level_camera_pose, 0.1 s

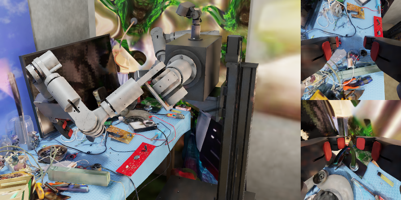R -41 687 2211, -17 47 86, 98 -1 20, 8. L -322 715 1481, 24 82 52, 92 -2 -38, 106. Camera 866, 0 34 94, 100 0 0
R490672803483547586598499520008 L420679620524582552592498462106

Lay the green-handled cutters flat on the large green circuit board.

R492673805486546587599500516000 L420679620524582552592498461106
